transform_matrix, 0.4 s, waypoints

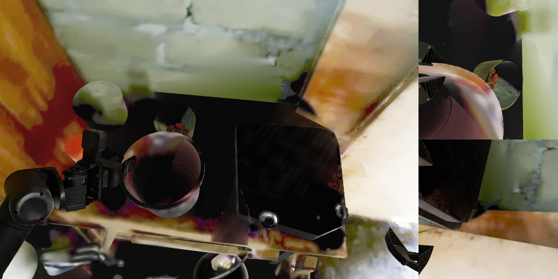R 366 -452 242, 90 33 -29, 35 -94 2, 94. L 522 278 180, 64 -27 -72, -26 -96 13, 11. Camera 155 21 995, 48 2 -88, 5 -100 0
right matrix: 0.268 0.354 0.896 0.366 0.119 -0.935 0.334 -0.452 0.956 0.017 -0.293 0.242; gripper: 0.094
left matrix: 0.721 -0.258 0.644 0.522 -0.102 -0.958 -0.270 0.278 0.686 0.129 -0.716 0.180; gripper: 0.011

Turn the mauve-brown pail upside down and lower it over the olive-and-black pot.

left matrix: 0.345 -0.384 0.856 0.495 -0.213 -0.921 -0.326 0.277 0.914 -0.070 -0.400 0.238; gripper: 0.000
